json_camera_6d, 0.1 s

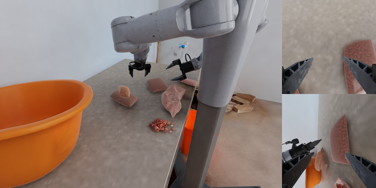R 191 -132 1081, -90 36 25, 44 80 40, 82. L -14 -114 1090, -9 60 79, 98 -9 18, 83. Camera 486, 0 -88 -47
{"right": {"position": [0.191, -0.132, 1.081], "rotation": [0.056, -0.472, 0.880, 0.437, 0.804, 0.403], "gripper": 0.082}, "left": {"position": [-0.014, -0.114, 1.090], "rotation": [-0.181, -0.792, 0.583, 0.980, -0.092, 0.178], "gripper": 0.083}}

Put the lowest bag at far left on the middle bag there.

{"right": {"position": [0.192, -0.129, 1.082], "rotation": [0.060, -0.471, 0.880, 0.438, 0.805, 0.401], "gripper": 0.081}, "left": {"position": [-0.014, -0.112, 1.090], "rotation": [-0.179, -0.791, 0.585, 0.980, -0.091, 0.178], "gripper": 0.083}}
